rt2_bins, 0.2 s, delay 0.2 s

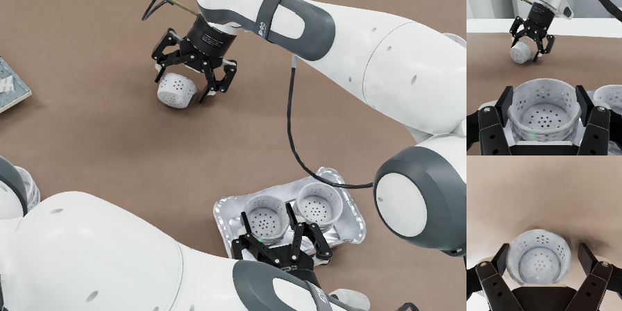R 598 69 21, -31 42 -85, -17 -91 -39, 87. L 325 -91 103, 94 28 -17, 28 -96 -4, 68. Camera 2 -2 867, 48 -4 -88, 4 -100 7

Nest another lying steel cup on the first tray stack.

0 128 128 128 128 128 128 1 128 128 128 127 129 128 175
